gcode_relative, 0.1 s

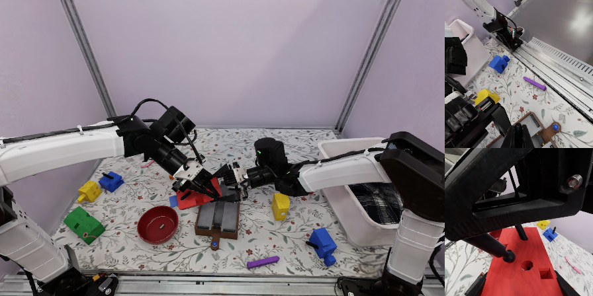R 204 47 181, -18 96 -21, 84 26 48, 60. L 146 38 235, -34 -75 -57, -71 60 -37, 9. Camera -172 9 649, 77 2 -64, 2 -100 -1

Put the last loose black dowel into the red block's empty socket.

T1 G91 G1 X0.0 Y0.0 Z0.0 A0.0 B0.0 C0.0 S19.6
T2 G91 G1 X0.6 Y0.7 Z-0.7 A0.1 B-0.1 C-0.2 S0.0
